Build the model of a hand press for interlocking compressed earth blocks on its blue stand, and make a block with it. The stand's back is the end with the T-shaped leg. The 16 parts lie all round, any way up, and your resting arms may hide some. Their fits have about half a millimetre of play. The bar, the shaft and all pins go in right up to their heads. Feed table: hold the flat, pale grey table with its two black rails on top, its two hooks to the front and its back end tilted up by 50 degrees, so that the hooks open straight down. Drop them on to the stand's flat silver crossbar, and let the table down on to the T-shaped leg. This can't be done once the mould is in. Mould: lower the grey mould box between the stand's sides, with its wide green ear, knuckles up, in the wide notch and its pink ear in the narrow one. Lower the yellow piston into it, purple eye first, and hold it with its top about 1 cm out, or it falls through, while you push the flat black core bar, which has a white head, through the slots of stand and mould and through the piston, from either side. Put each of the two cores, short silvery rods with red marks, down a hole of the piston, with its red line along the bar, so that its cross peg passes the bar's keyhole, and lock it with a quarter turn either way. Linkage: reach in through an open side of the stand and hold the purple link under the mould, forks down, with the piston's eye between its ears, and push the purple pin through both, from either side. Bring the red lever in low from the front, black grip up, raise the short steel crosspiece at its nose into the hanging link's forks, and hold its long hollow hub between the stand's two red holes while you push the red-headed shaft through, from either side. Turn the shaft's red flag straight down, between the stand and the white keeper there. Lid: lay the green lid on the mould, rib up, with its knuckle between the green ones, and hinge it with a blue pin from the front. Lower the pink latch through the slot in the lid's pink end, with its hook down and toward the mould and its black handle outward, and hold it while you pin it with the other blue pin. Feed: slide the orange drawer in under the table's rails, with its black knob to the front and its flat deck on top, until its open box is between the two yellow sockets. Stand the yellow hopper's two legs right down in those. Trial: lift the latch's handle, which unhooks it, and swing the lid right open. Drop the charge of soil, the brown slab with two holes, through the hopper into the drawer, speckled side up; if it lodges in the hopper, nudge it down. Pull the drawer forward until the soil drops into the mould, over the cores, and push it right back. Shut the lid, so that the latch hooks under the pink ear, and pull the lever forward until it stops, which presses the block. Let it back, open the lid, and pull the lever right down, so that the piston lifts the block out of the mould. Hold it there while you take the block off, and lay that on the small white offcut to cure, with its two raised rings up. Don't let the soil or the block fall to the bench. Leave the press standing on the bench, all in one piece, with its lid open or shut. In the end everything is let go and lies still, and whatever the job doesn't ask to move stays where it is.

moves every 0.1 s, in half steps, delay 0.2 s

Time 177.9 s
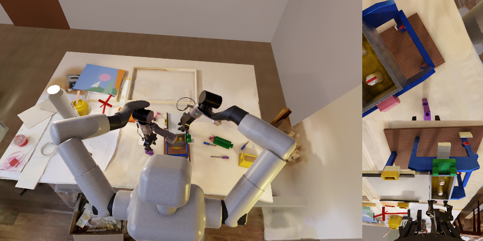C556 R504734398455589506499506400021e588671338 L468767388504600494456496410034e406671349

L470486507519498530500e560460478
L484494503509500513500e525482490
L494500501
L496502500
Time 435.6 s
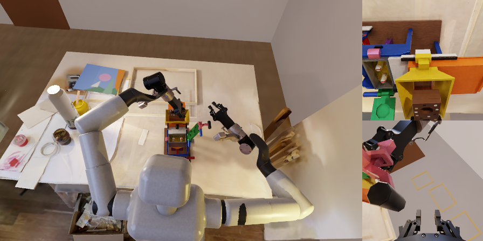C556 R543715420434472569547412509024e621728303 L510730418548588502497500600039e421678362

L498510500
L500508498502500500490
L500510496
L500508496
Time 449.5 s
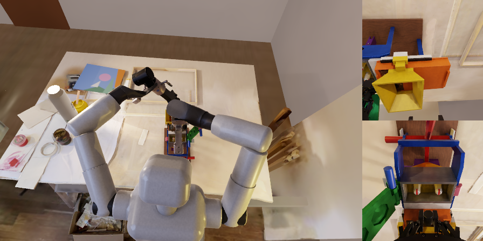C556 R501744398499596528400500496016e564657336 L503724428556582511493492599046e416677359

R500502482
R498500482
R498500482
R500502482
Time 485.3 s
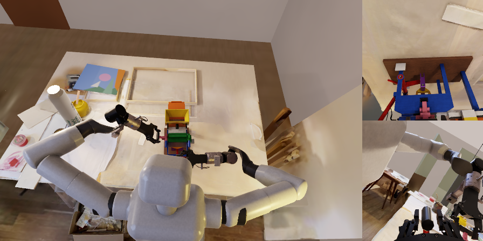C556 R501739356404478484497450586031e618721319 L479747393564577503496499600056e380688335

R498502498500500500477
R498500498500500500477
R498500498500500500485
R500500500500500500490
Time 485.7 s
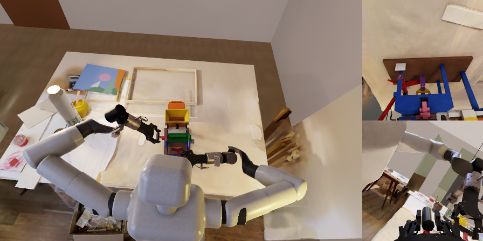C556 R501739356404478484497450586021e618722319 L479747393564577503496499600056e380688335

R500500500500500500490
R500500500500500500490
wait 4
R500502498
R500504496
R501506492
R501508488
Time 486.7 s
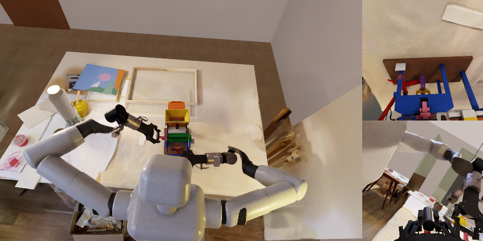C556 R501739356404478484497450586019e618722319 L479747393564577503496499600056e380688335

R501510488
R501512488
R501512488
R501514486e503514488
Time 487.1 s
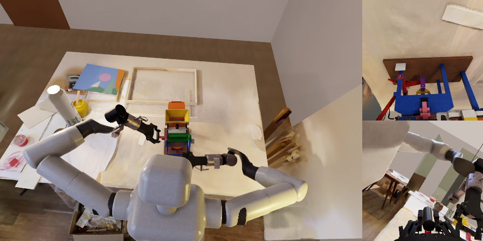C556 R501740354404478484497449586019e618722318 L479747393564577503496499600056e380688335

R501516484e503516486
R500520480
R500520478
R500520478
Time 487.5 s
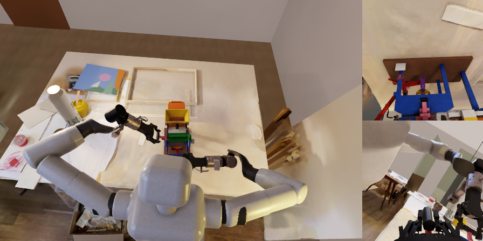C556 R501741353404477485499450586019e619724316 L479747393564577503496499600056e380688335

R500522478
R502522478
R500522478
R500524478
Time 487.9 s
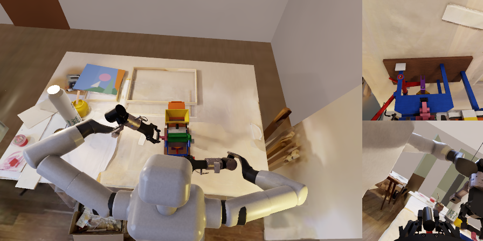C556 R501743351404477486499449586019e619725315 L479747393564577503496499600056e380688335

R500524478500496496490
R500500500500500500490
hold
R500502498
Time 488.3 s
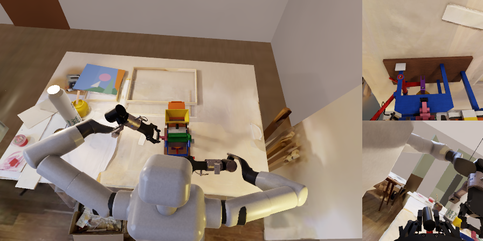C556 R501743350404475487501450587020e619725314 L479747393564577503496499600056e380688335

R500504496
R500504496
R500502500500498498490
R500498502502494496490
R499494508501494494490
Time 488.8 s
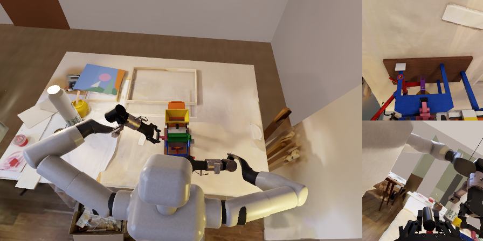C556 R501743351404476487501450587020e619725315 L479747393564577503496499600056e380688335

R499490516502496496490
R500490518
R498490518
R497492514
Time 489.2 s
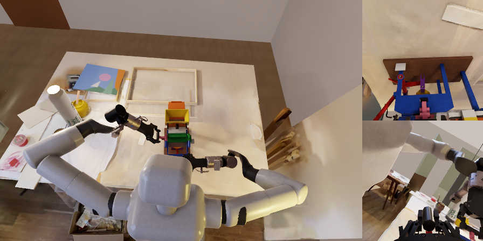C556 R501741353404478484497450587019e619724316 L479747393564577503496499600056e380688335

R499494512
R499498506e500510498
Re500510496
hold
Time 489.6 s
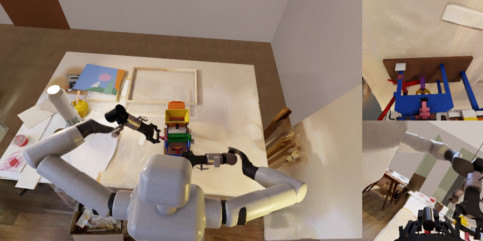C556 R501740355404478484497450586019e618724317 L479747393564577503496499600056e380688335

hold
hold
L496494498
L492490499
L486486501
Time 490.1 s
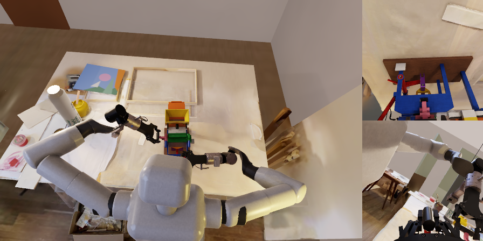C556 R501740355404478484497450586019e618725317 L479747392564577503497499600056e380688335

L484484501
L490492503
L498500504
L500502504
